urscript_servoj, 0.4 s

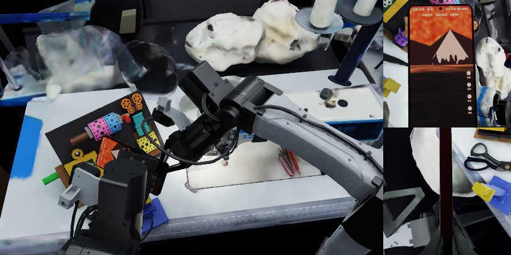R joints 42 95 94 -61 -42 10, 210 128 262, -19 73 -65, 60 -44 -67, 9. L joints -19 34 58 -61 -16 -79, 193 190 276, 81 0 -58, 54 -38 75, 98. Camera -95 109 820, 58 -7 -81, -13 -99 0
servoj([0.7287, 1.6538, 1.6472, -1.0705, -0.7393, 0.1728]) # right
rq_move(233) # right
servoj([-0.3346, 0.5941, 1.0118, -1.0667, -0.2718, -1.3846]) # left
rq_move(1) # left

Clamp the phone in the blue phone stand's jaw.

servoj([0.7306, 1.6500, 1.6486, -1.0788, -0.7389, 0.1795]) # right
rq_move(255) # right
servoj([-0.3374, 0.5944, 1.0232, -1.1010, -0.2920, -1.4078]) # left
rq_move(0) # left
